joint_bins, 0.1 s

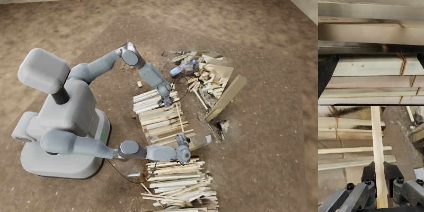R joints 8 92 -70 6 37 28 -57, 704 38 260, 15 67 -73, 91 18 36, 12. L joints -51 -73 141 -78 -83 23 29, 549 320 279, 7 17 -98, -94 -30 -12, 101. Camera 527 -469 1508, -3 53 -85, 100 5 0

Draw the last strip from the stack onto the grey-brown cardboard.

130 104 127 173 127 101 147 0 128 128 128 128 128 128 128 255
